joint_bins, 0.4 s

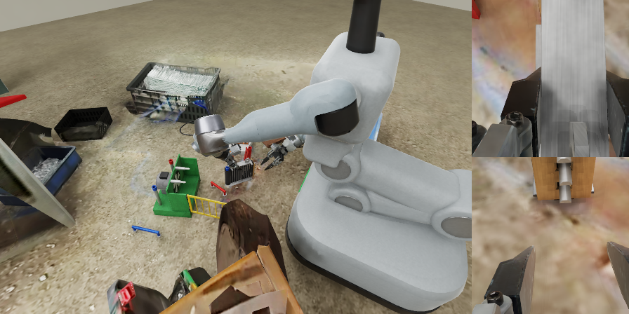R joints -66 42 -30 78 27 17 -5, 285 -142 45, 50 62 -61, 78 -62 1, 43. L joints -3 -74 88 -55 -28 -16 50, 382 -20 107, -35 -44 -83, -78 63 0, 29. Camera -36 773 1090, 34 -62 -71, -88 -48 0

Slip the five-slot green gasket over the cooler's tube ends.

125 112 128 146 128 114 130 112 128 128 128 128 128 128 128 0
